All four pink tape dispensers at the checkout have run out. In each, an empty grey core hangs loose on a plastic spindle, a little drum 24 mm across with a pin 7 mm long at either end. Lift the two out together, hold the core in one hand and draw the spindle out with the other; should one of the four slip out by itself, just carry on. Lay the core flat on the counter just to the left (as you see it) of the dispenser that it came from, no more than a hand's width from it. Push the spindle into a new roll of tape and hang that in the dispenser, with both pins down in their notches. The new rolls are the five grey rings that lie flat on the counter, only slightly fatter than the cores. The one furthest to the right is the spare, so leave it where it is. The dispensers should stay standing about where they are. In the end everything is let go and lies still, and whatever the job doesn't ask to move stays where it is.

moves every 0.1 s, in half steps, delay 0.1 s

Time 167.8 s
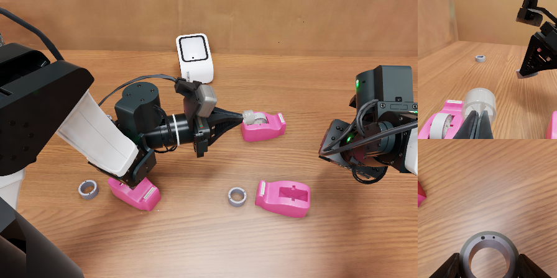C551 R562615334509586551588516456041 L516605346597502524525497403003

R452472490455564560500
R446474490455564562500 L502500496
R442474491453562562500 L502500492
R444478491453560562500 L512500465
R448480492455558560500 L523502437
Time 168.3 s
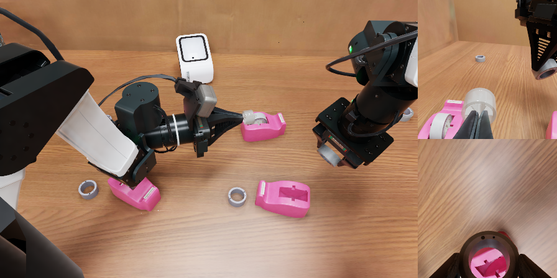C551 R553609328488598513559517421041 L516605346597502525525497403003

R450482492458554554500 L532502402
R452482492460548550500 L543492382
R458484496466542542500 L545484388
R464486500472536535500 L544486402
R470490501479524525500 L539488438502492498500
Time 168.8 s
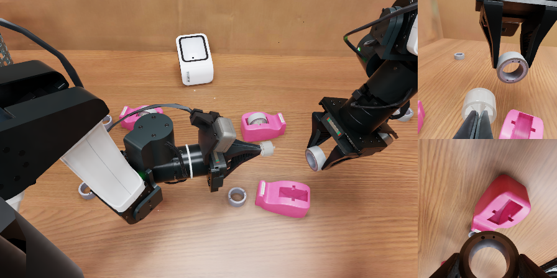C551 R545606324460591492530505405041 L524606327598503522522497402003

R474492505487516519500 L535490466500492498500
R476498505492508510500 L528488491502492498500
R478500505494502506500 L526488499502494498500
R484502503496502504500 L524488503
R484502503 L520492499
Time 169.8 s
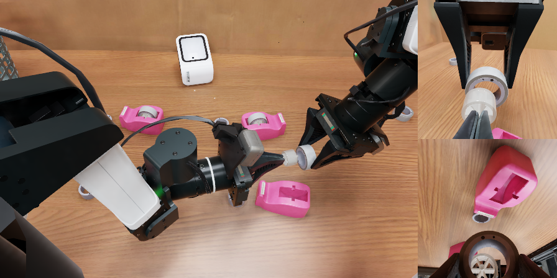C551 R541604324451587489524502403041 L532605322597502526526499403003

R494504502 L504502496
R496504502
R498502502
hold
hold
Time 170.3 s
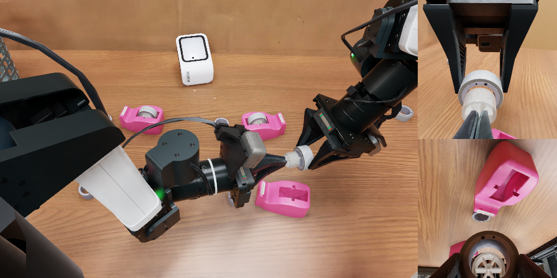C551 R540604323450586488523500403041 L532605322597503525525498403003

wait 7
L500500500
hold
hold
hold
hold
R494500498500496500500
R490500498500494500500
R480500497500490500500
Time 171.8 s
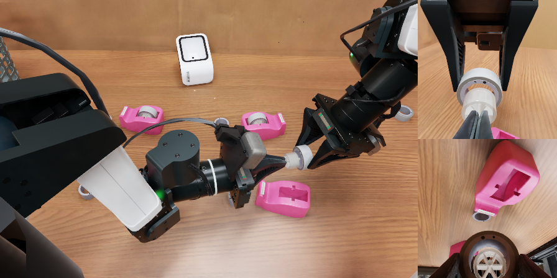C551 R539604324450586488523500403041 L532605322597503525525498403003

R476500493500488500500
R476500493500488500500
R482500493500492500500
R490500496
R496500496
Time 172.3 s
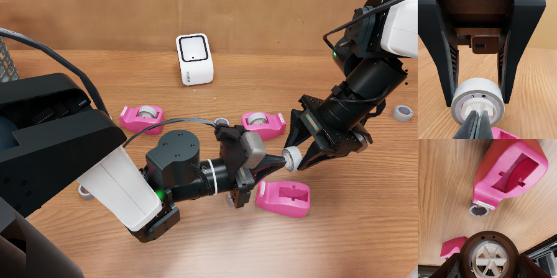C551 R535604323452586485530500405041 L532605322597503526526498403003

hold
hold
hold
L500500500500500500514
L500500500500500500510
L500500500500500500505
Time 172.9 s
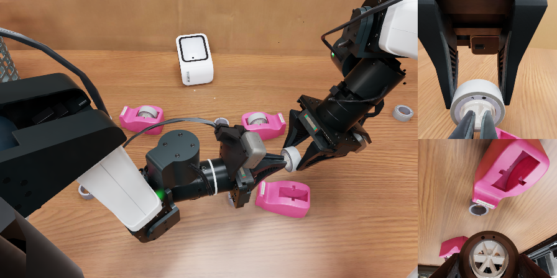C551 R535604323452586485530500405041 L532605322597503526526498403011

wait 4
L494500498
L486500497
L470502491
R500502498500498500500 L453504486
R504504496500484500500 L437508483
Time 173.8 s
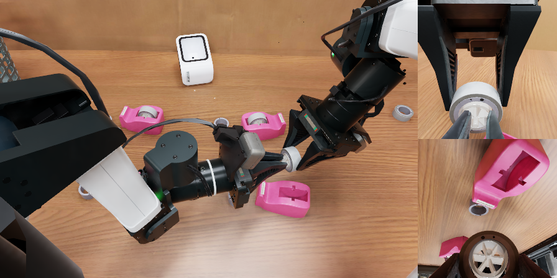C551 R535604323452586485530500405041 L531605321597502525525499403013

R508508494500472500500 L425496489
R514514493500448500500 L414486502
R520518501504430498500 L406484512
R526522503508412498500 L409488524
R530526501510402500500 L415488526502506498500
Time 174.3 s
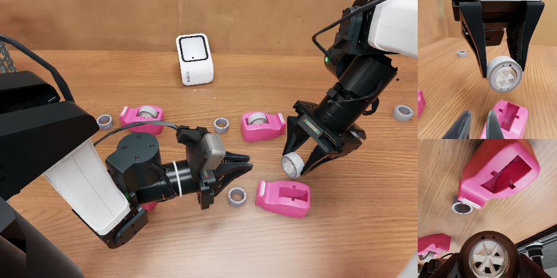C551 R535606320456585471551497414041 L516606323596503528528497404013

R532530499510398500500 L433488521502508498500
R534532498508396500500 L447490514500510500500
R532534499508406500500 L468492503500508500500
R528540501506418500500 L482490497502508500500
R522540501504442498500 L490488494502506498500
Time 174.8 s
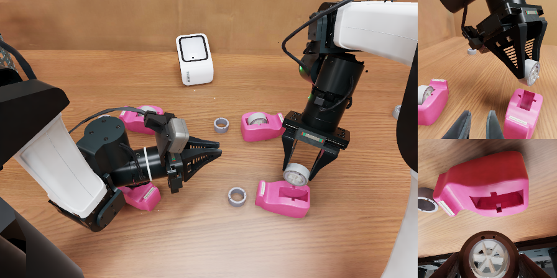C551 R538611318477585453590501456041 L505606329596503527527496404013

R516542503502460498500 L492488498
R512536499500476498500 L492488500
R510534494496486496500 L492488502
R508526492494490496500 L492488504
R508520492492492496500 L494488502
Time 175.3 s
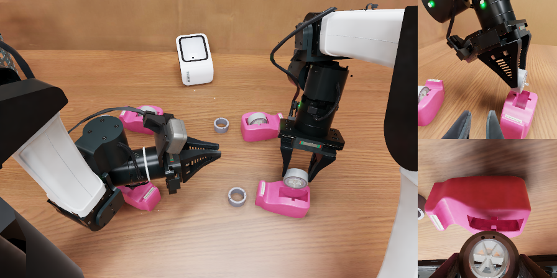C551 R539616320485587454597503474041 L505606328597503524524496403013

R508516492494494496500 L496488502
R510516492494494496500 L498492500
R510514492494494496500
R508514492494494496500
R508512494496496496500
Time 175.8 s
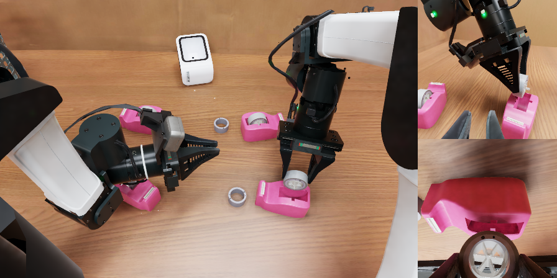C551 R539617320487587452597502476041 L504605329597502524525497403013

R504508496
R502504498
hold
hold
hold
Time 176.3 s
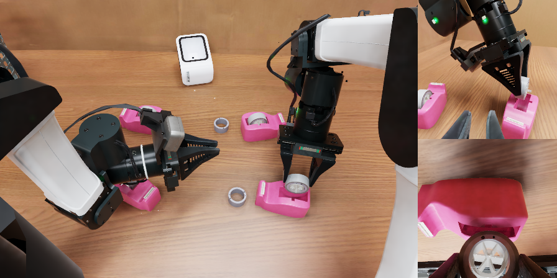C551 R540619319489586451597500477041 L504605329597502524525497403013

hold
R500500498
R498500496
R498500494
R496498492500502502500
R496496494
R496494496
R496492500
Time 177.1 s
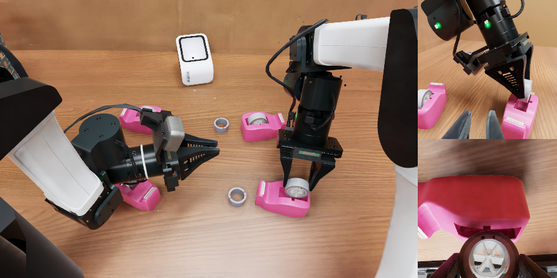C551 R540620317489586449597499478041 L504605329597502524525497403013

R496490500
R496490502
R496490502
R498490502
R498490502
R498490502
R498492502
R498496502
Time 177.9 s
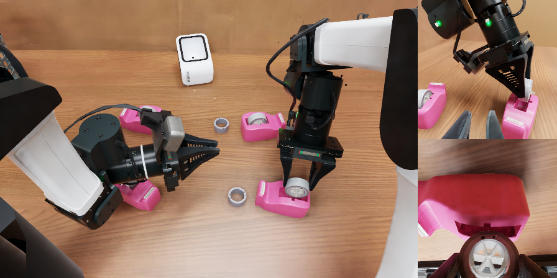C551 R540619317489586450598500478041 L504605329597502524525497403013

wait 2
R500502500
R500502502
R500506502
R500508504
R500510504
R500510502
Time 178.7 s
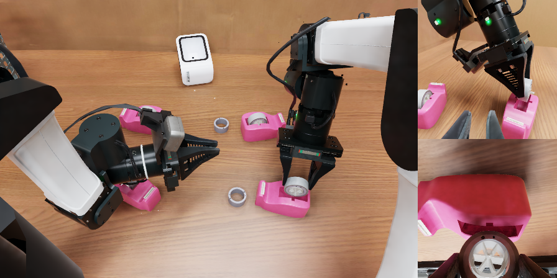C551 R540619317488586451597501478041 L504605329597502524525497403013

R500510500
R500510500
R500508498
R500508498
R502508498
R502508498
R502508498
R500506498
R500506498
R500506498
R500504498
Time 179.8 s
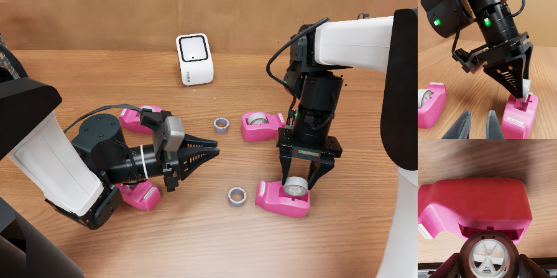C551 R539620318488587451597501477041 L504605329597502524525497403013

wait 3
R500502500
R500504500
R500508500
R500512500
R500514498
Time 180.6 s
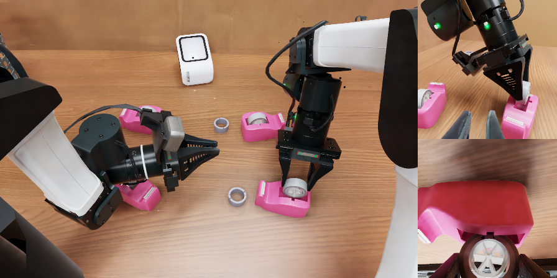C551 R539621318488586451597500477041 L504605329597502524525497403013

R502514498
R500514498
R500512500
R500510500
R500508500
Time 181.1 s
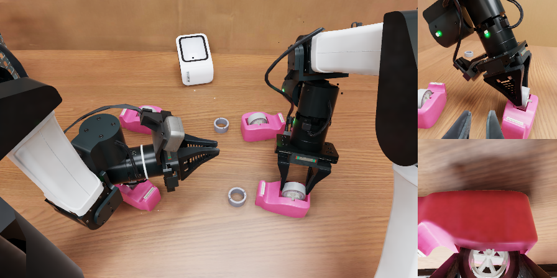C551 R540624318488586451597500477041 L504605329597502524525497403013

hold
hold
hold
hold
R500500500500500500514
R500500500500500500505
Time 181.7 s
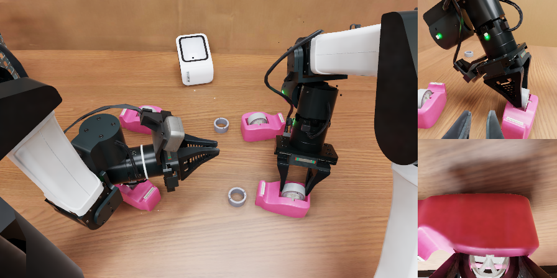C551 R539625318488586451597500477044 L504605329597502524525497403013

hold
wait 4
R502496502
R500492506
R500486506
R500482508
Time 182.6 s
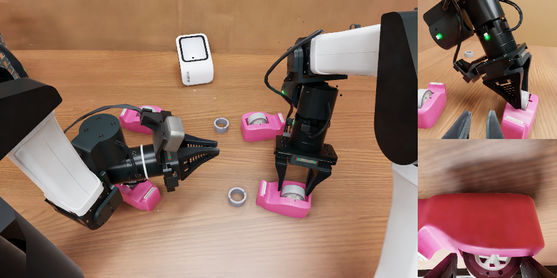C551 R539625317487586450597501477047 L504605329597502524525497403013

R501472512
R499464514
R499456516508500500500
R499452514508500500500
R499452516510500500500
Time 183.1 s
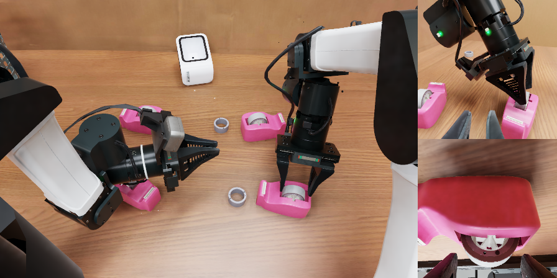C551 R539622316488584446597499477047 L504605329597502524525497403013

R499454516512500501500
R499462518514498501500
R499466518514498501500
R499470518514498501500
R499470518514498501500
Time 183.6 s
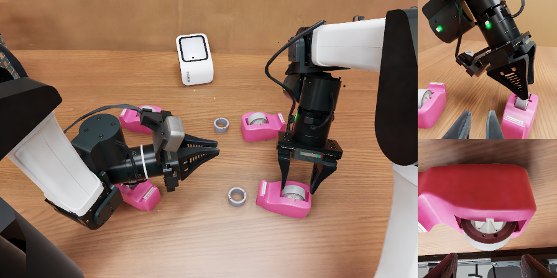C551 R539619315488583445597498476047 L504605329597502524525497403013

R499470518514498501500
R499470518514498501500
R499476514512498501500
R500486508508498500500
R500496502
hold
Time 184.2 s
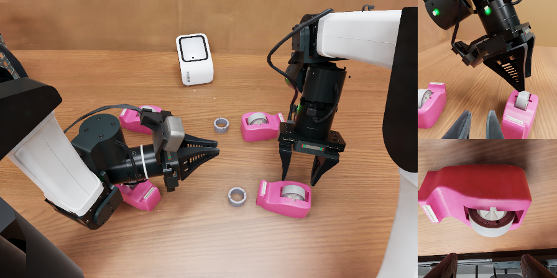C551 R539615317488586451597500477047 L504605329597502524525497403013

hold
hold
hold
R500492500500500500523 L488496499500492502540
R500482500500500500523 L474492497498486502540
R502470502506500500511 L444482496498470504536
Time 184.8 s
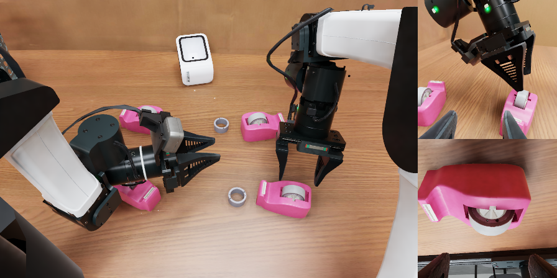C551 R539615317489586450597500477063 L503605328597503526526496403043

R502460504512500499500 L420476498496456504518
R508460504526498499500 L392468497494440506508
R512464501536498496500 L372462502494428508500
R518470497550496494500 L352454503494418510500
R523478487554496490500 L340446505498410510500
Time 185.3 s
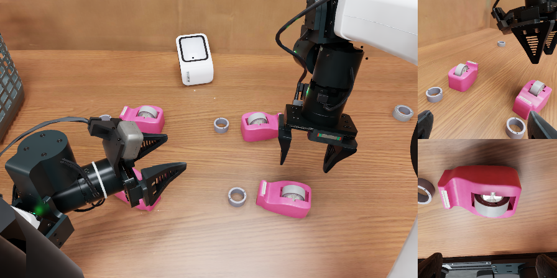C551 R540606320489594468598504479069 L483601324583513555556490418070

R527478485561496487500 L332438503502406510500
R533478483565496487500 L326436504503404512500
R537476482571496485500 L326436504500406510500
R537478482573496485500 L332422505502410510500
R539480482575496483500 L350414503504420510500
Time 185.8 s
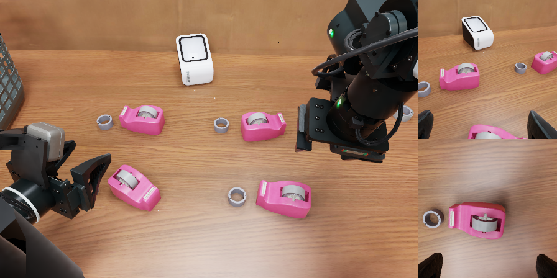C551 R545595320494597525598510486069 L450595321535526590593493465070

R539482484575494481500 L366422498504428510500
R537486486571494479500 L396440497502444508500
R538490488569494479500 L418450496502458506500
R534498490561496479500 L450460498502474504500
R532502493555496482500 L476468501504486504500
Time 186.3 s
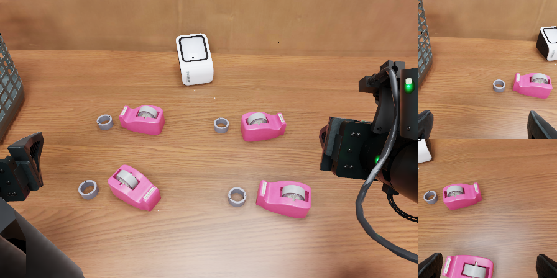C551 R550583318498560580599510495069 L427586320495528596600498505070

R530510497543498482500 L492476502502494502500
R522516497535496484500 L496478502
R510522500521494487500 L498478504
R502526502510492492500 L498476504
R498530504500494494500 L500482504
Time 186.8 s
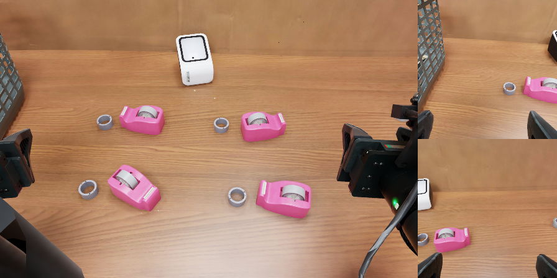C551 R556577317503526596600503496069 L424584319490528595599499511070

R498534506496494496500 L502492502
R498534506494496498500 L502496502
R498534506492496498500
R498532506492496498500
R498526506494498498500
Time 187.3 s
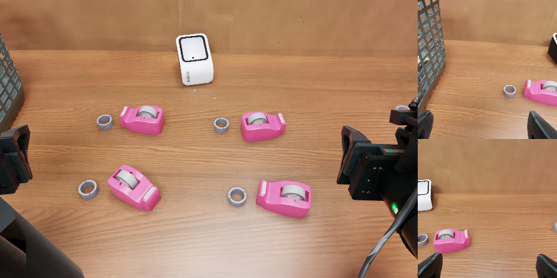C551 R556579317502525597600501498069 L424583320490528596599499511070

R498518504
R500512502
R502508502
R500504502
hold
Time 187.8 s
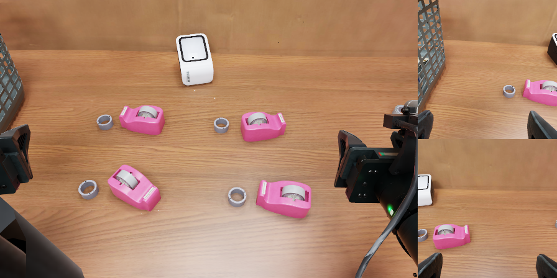C551 R555581317501527596600500499069 L424583320490528596599499511070

hold
hold
hold
hold
hold
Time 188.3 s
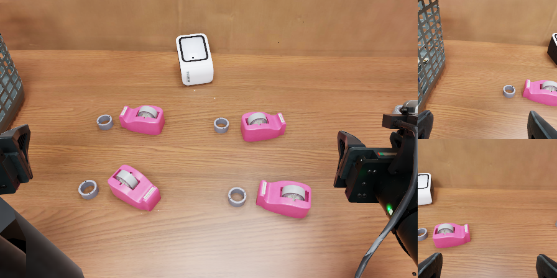C551 R555581317501527596600500499069 L424583320490528596599499511070

hold
hold
hold
hold
hold
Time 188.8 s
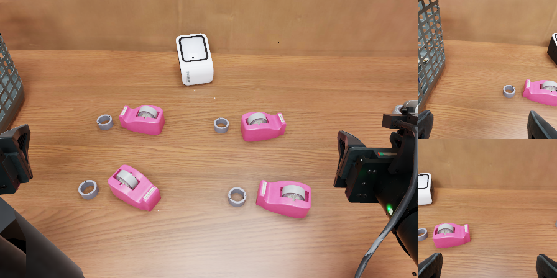C551 R555581317501527596600500499069 L424583320490528596599499511070

hold
hold
hold
